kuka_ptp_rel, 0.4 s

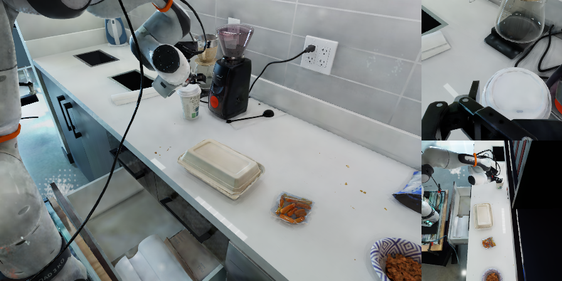R joints -1 15 26 -118 119 168 43, 646 268 153, 63 55 -55, 67 -75 2, 89. Camera 32 -481 576, 57 58 -58, 71 -70 0

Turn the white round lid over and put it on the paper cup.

PTP_REL {A1 0.93, A2 0.92, A3 -1.25, A4 0.31, A5 2.65, A6 -0.67, A7 -2.96}
